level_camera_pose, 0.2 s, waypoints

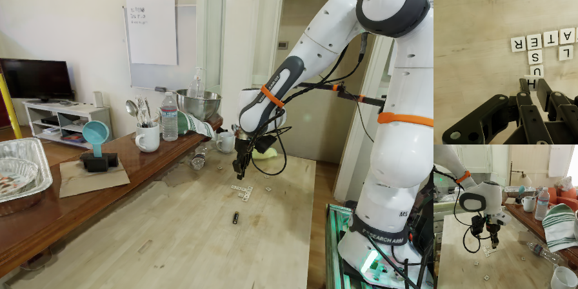R 117 470 807, -2 100 1, -52 -1 -86, 17. Camera 525, 2 39 92, 100 -4 0
R529617452498600501448499414017

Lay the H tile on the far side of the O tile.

R517624453500600499460499408000
